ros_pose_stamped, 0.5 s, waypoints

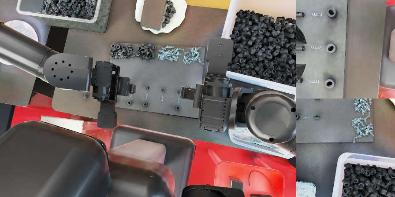R 271 -214 181, 20 2 -98, 6 -100 -1, 94. L 253 56 50, 5 1 -100, -8 100 0, 30. Camera 181 -170 850, 7 18 -98, 19 -97 -16
right_pose: {position: {x: 0.2713, y: -0.2139, z: 0.1807}, orientation: {x: -0.994, y: -0.031, z: -0.102, w: 0.006}}
right_gripper: {position: 0.0944}
left_pose: {position: {x: 0.2530, y: 0.0559, z: 0.0503}, orientation: {x: -0.041, y: 0.999, z: 0.003, w: 0.027}}
left_gripper: {position: 0.0297}

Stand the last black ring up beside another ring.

right_pose: {position: {x: 0.2714, y: -0.2140, z: 0.1807}, orientation: {x: -0.994, y: -0.031, z: -0.101, w: 0.006}}
left_pose: {position: {x: 0.1997, y: 0.2183, z: 0.0459}, orientation: {x: -0.061, y: 0.994, z: 0.007, w: 0.086}}
left_gripper: {position: 0.0302}
